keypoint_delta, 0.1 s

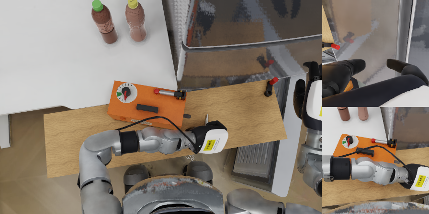R 374 612 219, 1 60 80, -3 -80 60, 39, tips -19 96 190, -19 148 198, -18 100 111, -38 101 108, -57 106 101. L 156 869 98, 8 94 32, 98 -2 -20, 41, tips 10 94 193, 12 151 198, 12 102 112, 31 108 109, 50 113 101. Camera 891, 0 98 21, 100 0 0

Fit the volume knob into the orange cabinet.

R500500500500507495500494505t500501500i500499500m500500500r500500500l500500500 L503497494511500498497501504i500499500m500500500r500500500l500500500
